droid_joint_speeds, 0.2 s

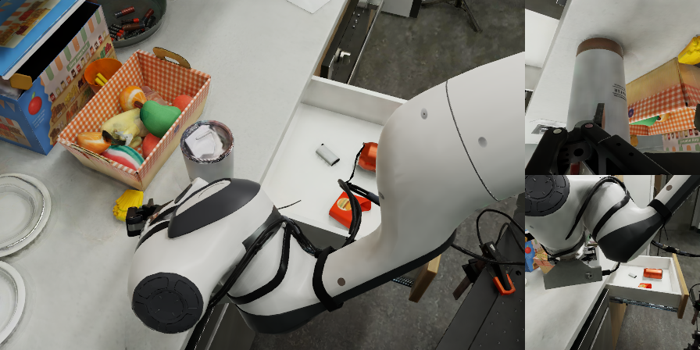R joints 19 23 15 -106 -66 120 118, 646 230 324, 54 -51 -67, 70 72 2, 83. Camera 274 493 1041, 35 -44 -83, -79 -62 0

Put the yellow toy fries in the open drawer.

[-0.10, 0.59, 0.13, 1.07, 0.74, -0.36, -0.57, 0.06]
